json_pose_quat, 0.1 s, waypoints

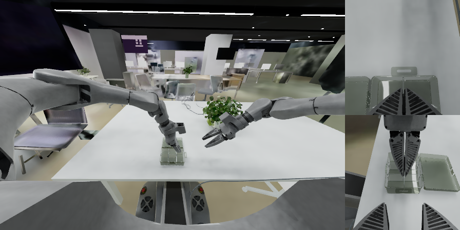R 187 -196 166, 2 71 -71, 100 -3 0, 52. L 194 -38 75, -1 -38 -93, -100 3 0, 1. Base. Camera -240 24 601, 87 -2 -50, -2 -100 2
{"right": {"position": [0.187, -0.196, 0.166], "rotation": [0.267, -0.664, -0.643, -0.274], "gripper": 0.052}, "left": {"position": [0.194, -0.038, 0.075], "rotation": [0.138, 0.685, -0.703, 0.133], "gripper": 0.001}, "base": [0.000, 0.000, 0.000]}

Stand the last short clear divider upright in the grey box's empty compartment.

{"right": {"rotation": [0.263, -0.663, -0.645, -0.273], "gripper": 0.051}, "left": {"position": [0.193, -0.038, 0.072], "rotation": [0.139, 0.686, -0.702, 0.132], "gripper": 0.000}, "base": [-0.001, 0.000, 0.000]}
